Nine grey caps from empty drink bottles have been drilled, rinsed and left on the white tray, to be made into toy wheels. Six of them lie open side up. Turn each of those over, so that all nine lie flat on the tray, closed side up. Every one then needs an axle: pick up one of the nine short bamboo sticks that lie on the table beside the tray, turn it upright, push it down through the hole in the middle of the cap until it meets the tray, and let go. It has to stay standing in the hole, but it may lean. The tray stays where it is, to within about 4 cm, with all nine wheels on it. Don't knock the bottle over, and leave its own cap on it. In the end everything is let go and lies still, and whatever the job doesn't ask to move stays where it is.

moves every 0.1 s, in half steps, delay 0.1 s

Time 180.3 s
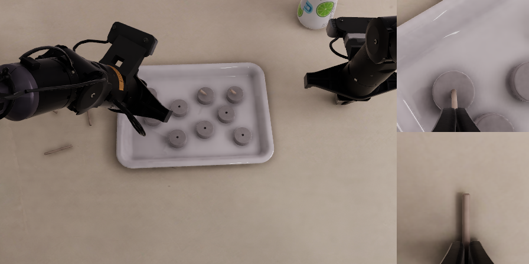C565 R568675347500599516600500500002 L480666341525588541585500448002

R478418500507490499498 L501512503
R476414504511490501498 L502510501
R453426506520480501498 L500510500498500499514
R430440507528470502498 L500508500498500499510
R413456501532464502498 L499494497500500500506
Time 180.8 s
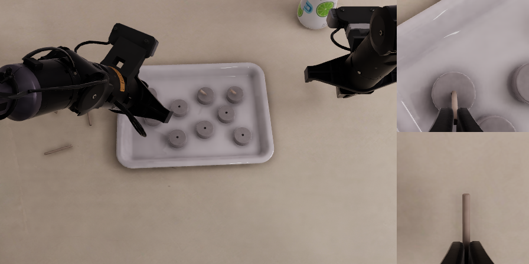C565 R563666345499598520600499507002 L480669341524589540585500448012

R406466497537462502498 L500466500
R408470494540462504498 L500438491497498496500
R409468492539462506498 L501418480491498496500
R410464488541462506498 L514426471480502490500
R410462484541462506498 L528442469471506486500
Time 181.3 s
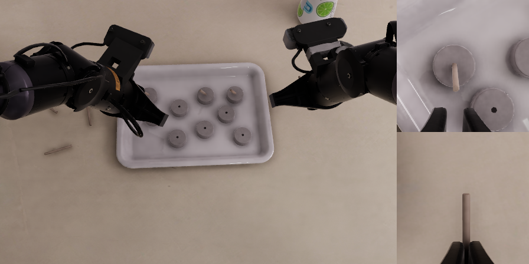C565 R546666342490592539595497532002 L479663336523592532586497449012

R412460476540464508498 L541456464468510483500
R412456471540464508498 L551460462468514478500
R417452465540464508498 L558462463470516475500
R419450461541462511498 L559460464471518473500
R422448454540464513498 L562452468474520470500
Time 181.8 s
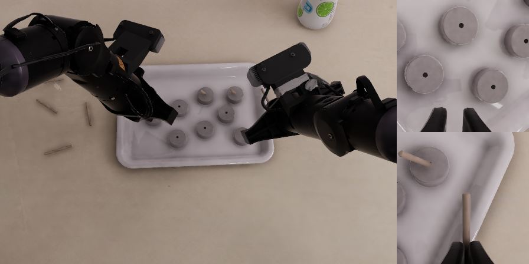C565 R531663334474580554585492552002 L487658327535593506580474446012

R425446448540464513498 L564444469476522466500
R431444445540466513498 L564438473482522465500
R437442441541466515498 L563434475482522463500
R454450462532476513498 L545446484491516473500
R463452467527480513498 L545446484493516472500
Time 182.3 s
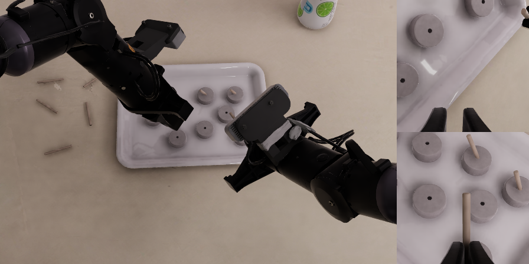C565 R520658323457567561572484568002 L497651321551585487567452443012

R466452470523484511498 L545446484494516471500
R471456473522484510498 L542448487495514473500
R475460479518488509498 L541460489498512477500
R481464489514492509498 L538470490501510480500
R484466492513494506498 L537478491502508483500
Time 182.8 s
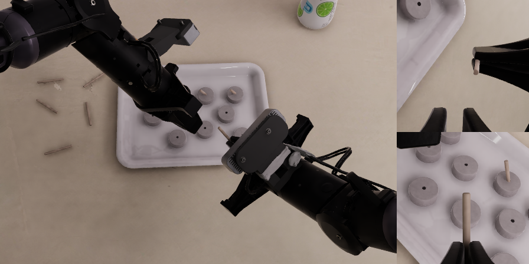C565 R516654316448558563566480573002 L503646317561576477554439442012

R485468495512494508498 L536478490501508485500
R487470496511494505498 L532478489502508487500
R487472500508496506498 L528482491503506488500
R488474503508498506498 L526486492504504491500
R488474503506498505498 L525490494503504493500
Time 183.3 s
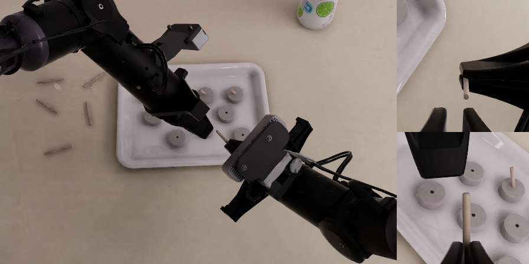C565 R515653315447556563565479573002 L507646315564573474550435442012

R488474503506498505498 L523494493505502494500
R490476502507498503498 L520492496505502494500
R492480503505498503498 L516488499505500494500
R492486503 L514486502505500494500
R494490504 L512486503505500494500
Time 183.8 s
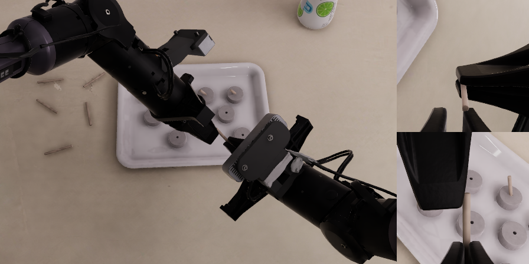C565 R515651315446554564565478573002 L509647314564572473549435442012

R495492502 L512486503504500495500
R495494502 L512486503504500495500
R497498501 L509488504504500495500
L509488504
L505490504
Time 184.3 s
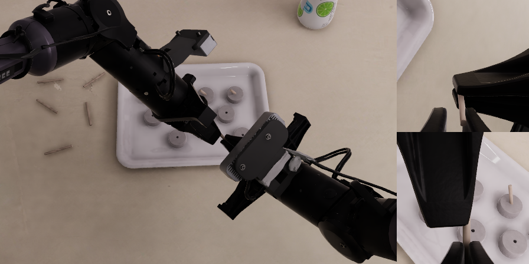C565 R513650315444553564564478574002 L510647314565571473548435441012

L504492502
L501492503
L502494501
L502494501
hold
hold
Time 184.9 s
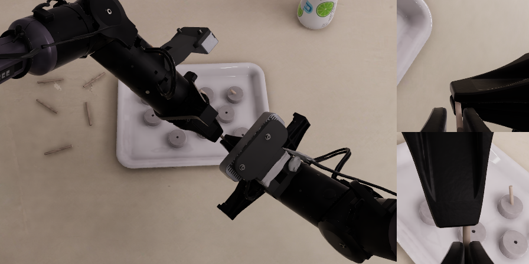C565 R513650315444553564564478574002 L510646314565571474547435440012

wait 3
L497500501
L495498502
L496498500
L496498500
L496500500
L496500500
L496502500499500502488
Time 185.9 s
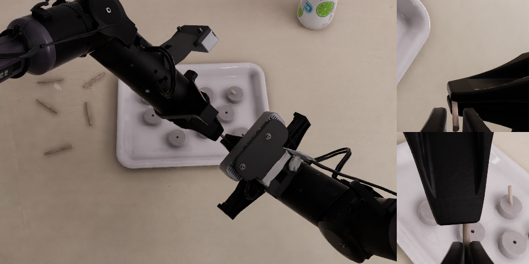C565 R513650316445553564564478574002 L510645314565571474547435440012

L496500500499500502488
L496502500
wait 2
R501500498500500500515
R501500498500500500515
R500500500500500500511
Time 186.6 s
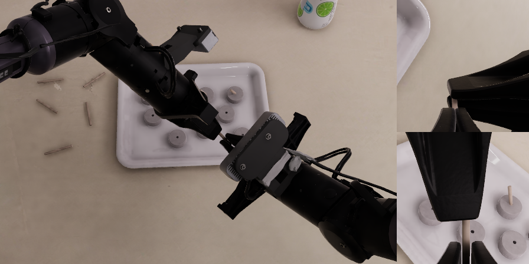C565 R514650315445553564564478574015 L510645314565571474547435440003

R498498499
R497498501
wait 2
R511490490500502500500 L486494511502498501498
R525480481498502499500 L473488520503498504498
R546482493490512497500 L468502520507496517498
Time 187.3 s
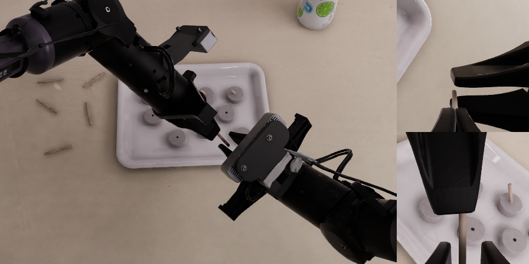C565 R515649314445553564564478573016 L508645315565572474548436440003

R561490511481522493500 L473518516511496528498
R572500526473532492500 L481532513518494535498
R573500533470534492500 L491538514525492536498
R573496533469536494500 L501534521533492533498
R574492531469538496500 L506528525536490531498
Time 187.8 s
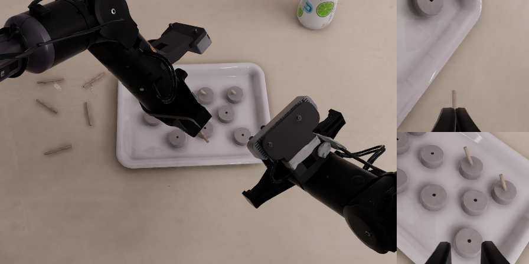C565 R528649318460565564576484563016 L503650318547587485562455435003

R574490522468536498500 L511518528539492525498
R575488516470536499500 L517512530543492521498
R575486505469536501500 L525500532546494515498
R577482501469536501500 L533494533548496510498
R569482495471532500500 L543502536547498503498
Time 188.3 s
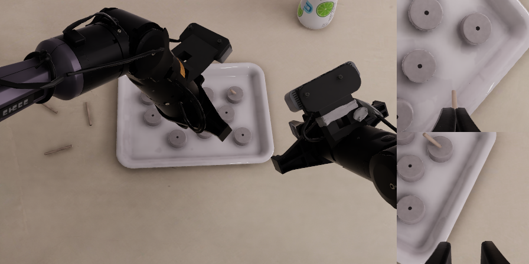C565 R542648322475577558589494546016 L505652323534593510569482430003

R557482492476526500500 L549510537543500498498
R537486491482518500500 L542514529532502498498
R526488492489512499500 L528528520519502498498
R518488495494508499500 L515538514510502498498
R512488497496506500500 L510540511
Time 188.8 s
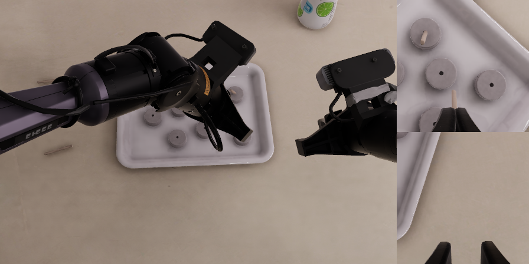C565 R551646320484585550595499532016 L512653330534588532569499428003

R512488499 L509538509
R510488498 L506532510
R508488497498504499500 L505530509504502502498
R505490498 L503528508
R503490499 L503528508
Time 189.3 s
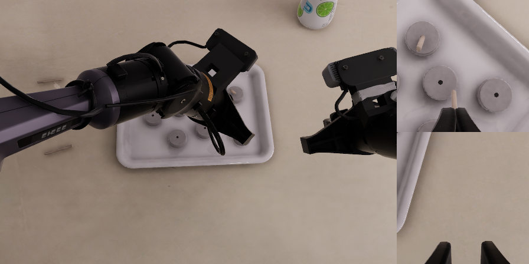C565 R552645320485586549595500530016 L513657331534588532569500427003

R503490499 L501528507
R503490499 L500524504
R503494499 L500520504
R503496499 L499516502
L499514502
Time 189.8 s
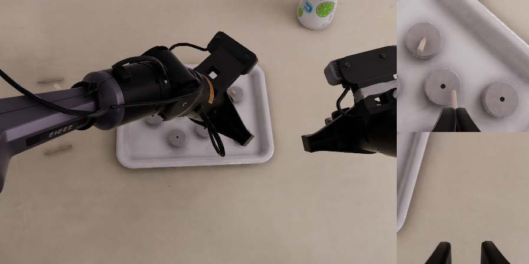C565 R553645320485586549595500530016 L514659332534588533569500427003

L499514502
L499514502
L499512502
L500508500
hold
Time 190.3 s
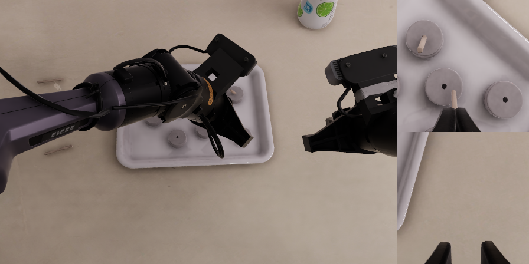C565 R553644320485586549596500530016 L513661332534588533568500427003

hold
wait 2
L501500507
L501500516500498500498
L499502515
L500500513
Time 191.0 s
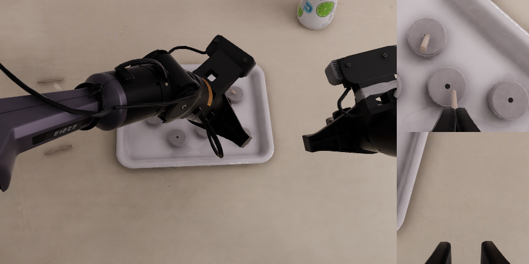C565 R553644320485586549596500529016 L513663333534588533569501428003

L502498510
L504500506
L505500504
L503500504
L500502500
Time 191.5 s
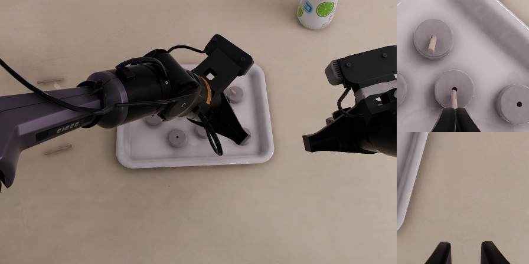C565 R553644320485586549596500529016 L513663334534588533569501428003

L498504499
L497506496
L496506498499498497498
L498506499
L498508499
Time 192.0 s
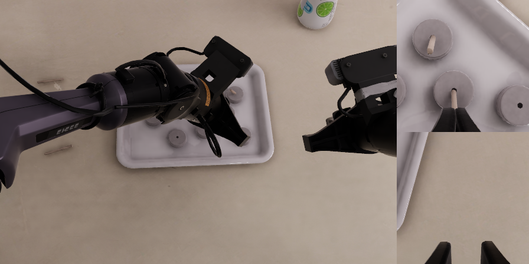C565 R553644320485586549596500529016 L513664334535588534569501428003

L498508499
L500508500
L502504501
hold
hold
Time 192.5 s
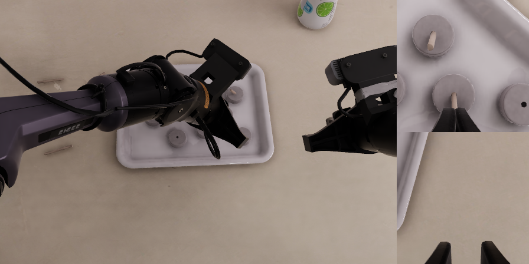C565 R553644320485586549596500529016 L512666334534588533569500428003

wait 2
L504506502
L505516504
L505514504
L503506504
L500504500499500502514
L500504500499500502510
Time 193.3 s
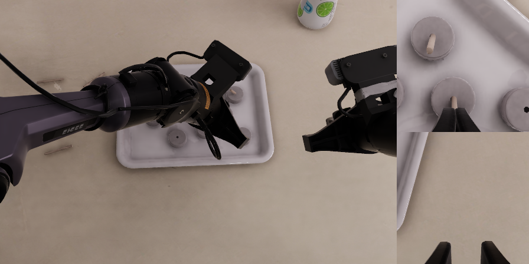C565 R553644320485586549596500529016 L513667334535587534569500428004

L500504500499500502506
hold
hold
hold
L497478496
L492460494
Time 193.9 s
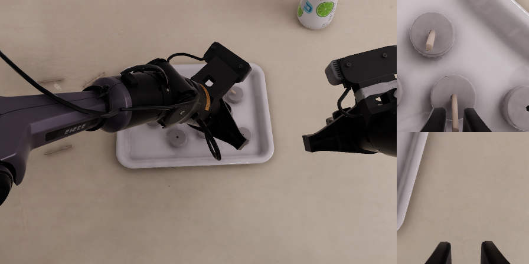C565 R553644320485586549596500529016 L513668334534588533569500428012

L469442496496488500500
L450430498491478500500
L432450503487466500505
L421476507483460503505
L417496507481456502500
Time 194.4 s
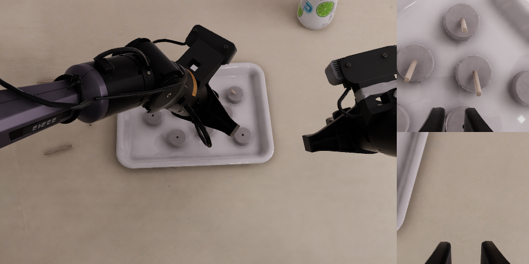C565 R553644320485586549596500529016 L505659334530590532578497437015

L414508503480456506500
L413508501481456507500
L414506499482456505500
L416506495484454506500
L415506492484454506500
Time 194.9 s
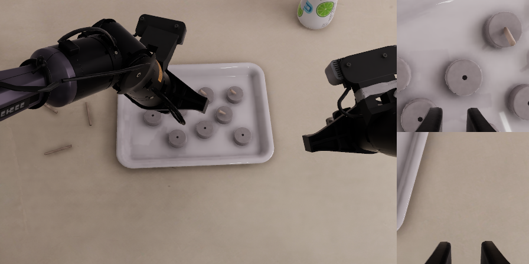C565 R553644320485586549596500529016 L488659336516595528595493468017

L416506491484454506500
L415504488486454507500
L416502486486454507500
L417502483485454508500
L418504481487454509500
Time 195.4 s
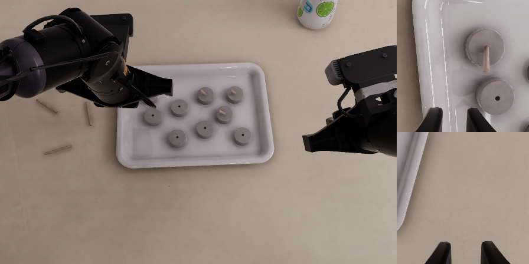C565 R553644320485586549596500529016 L472660335505597522600495501017

L424504479488458507500
L444504482492470507500
L459514485493478505500
L468522487496484505500
L473528487496486505500
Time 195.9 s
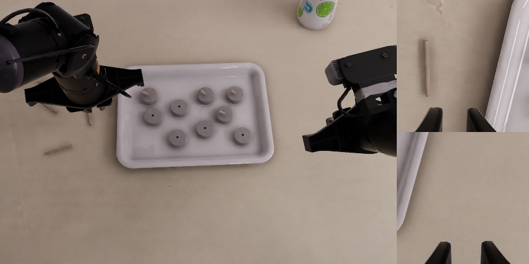C565 R553644320485586549596500529016 L462661333497599517597499523017

L476528491496490503500
L483524494499492502500
L489524495
L494524495
L495526496
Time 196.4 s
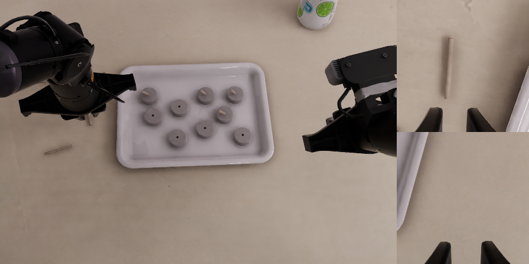C565 R553644320485586549596500529016 L459665332495599516596500529017

L495526496
L495522496
L495516496
L494512495
L494510495
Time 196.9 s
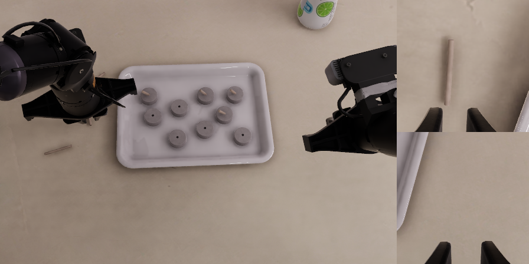C565 R553644320485586549596500529016 L459667332495599516596500529017

L495508493
L496508494
L495508496
L497506496
L499504497
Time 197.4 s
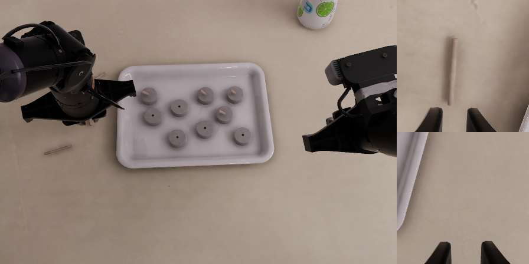C565 R553644320485586549596500529016 L459668331494599516596501528017

hold
hold
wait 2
L495506511498504499500
L490512520497506501500
L493510519500506500500
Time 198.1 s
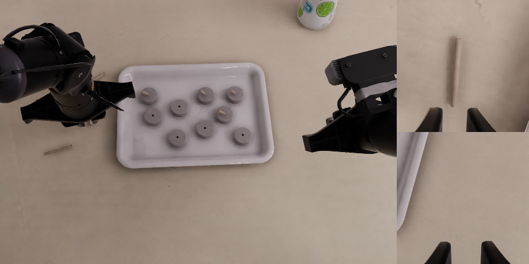C565 R553644320485586549596500529016 L457670332493599514596502528017

L501508516
L506506512
L506510510
L504514506
L503514504
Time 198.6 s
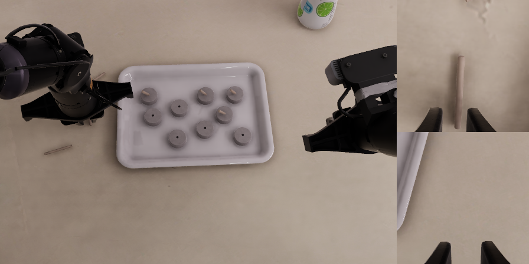C565 R553644320485586549596500529016 L457673333495599515596501526017

L502514501
L500514500
L500512500
L500510500
L500506500
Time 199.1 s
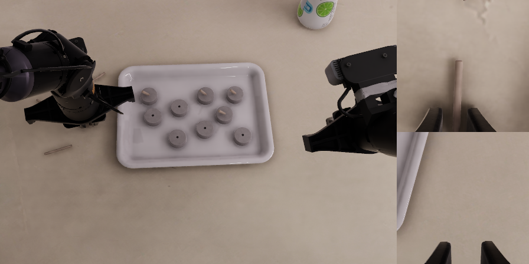C565 R553644320485586549596500529016 L458675334495599515597501526017

L500506500
L501504498497500501483
L499504497497500501483
L499504497497500501495
L499504497
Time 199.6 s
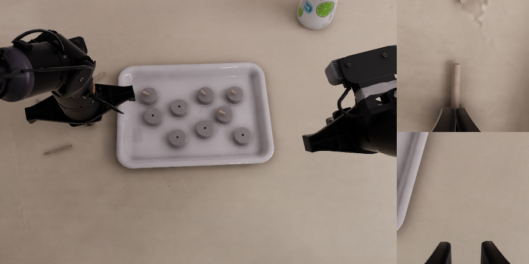C565 R553644320485586549596500529016 L458675334495599516597501526003

L499504497
L499504497
L499504497
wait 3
R495502502497498501500 L499484502
R489502504495496502500 L499466502
R478504505489494504500 L512442499502508496498
R470510503484492506500 L527416500506514492498
R474512499485494504500 L530418503511514490498
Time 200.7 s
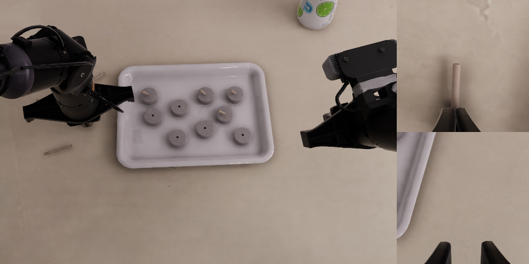C565 R551643321483587547595502532016 L458672333495599513597502523003

R466514497481492507500 L547432500516524485498
R456514499477488507500 L563450494518534482498
R447514499476484508500 L575464487520542481498
R442514497475484510500 L578474484524544478498
R440512496477482511500 L579478483526544477498
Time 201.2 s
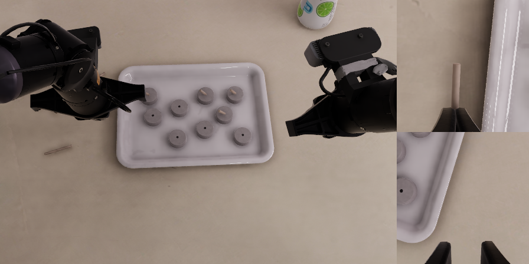C565 R544644323476591535592510537016 L467665331507598520600493502003

R438510495476482513500 L577478483528544478498
R437508492478480514513 L577474483530544479498
R435506491478480514513 L574472484533542478498
R436506489480480515507 L570468483536540480498
R436504489480480515500 L567464481538540481498
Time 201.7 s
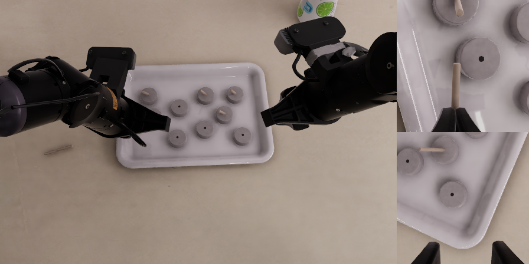C565 R533645323466592522587522544028 L479666327523593528595484475003

R437502488481478516500 L562460481540538481498
R437500488481478516500 L558458481542538482498
R437498488482478518500 L552454480544536483498
R437498488482478518500 L547452480544534486498
R440498487484478519500 L540448481548530488498
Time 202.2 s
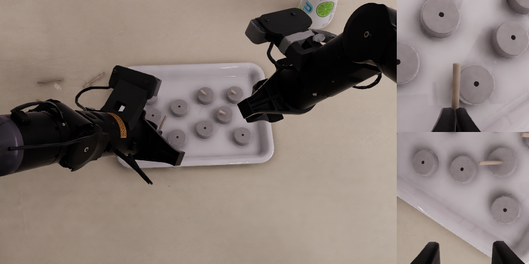C565 R522644323455589509578535551029 L489664322539583539584485448003

R439496484484478519500 L535446482550528488498
R441494485486478520500 L527444482551526491498
R441492485486478520500 L520442485553524492498
R442492483488478521500 L511440485554522495498
R440492482488478521500 L507438486554520495498
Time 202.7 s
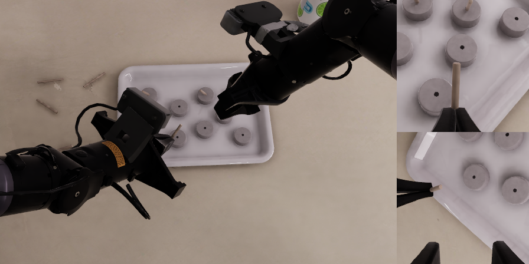C565 R512642323444583497567547557029 L493659317550569552571501430003

R440498478488478521500 L502440487548516496498
R441502474487480518500 L500446491542512496498
R452506475489482515500 L500452496533508496498
R460510477490486511500 L499458497525504494498
R468512478492490507500 L501462498519502493498
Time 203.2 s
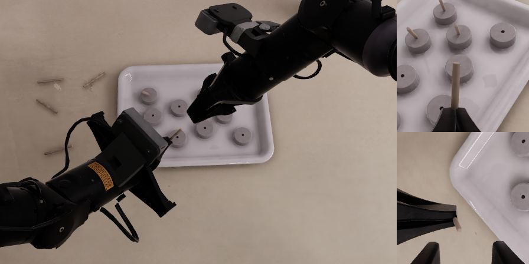C565 R502642320437576486555557561029 L492654315555556562563521425003

R473512478493492505500 L501464498514502493498
R476512480493494505500 L504466497514502493498
R480512482494494504500 L504468497512502494498
R480514482494494504500 L503468499510500494498
R483518481495494502500 L503470499508500493498
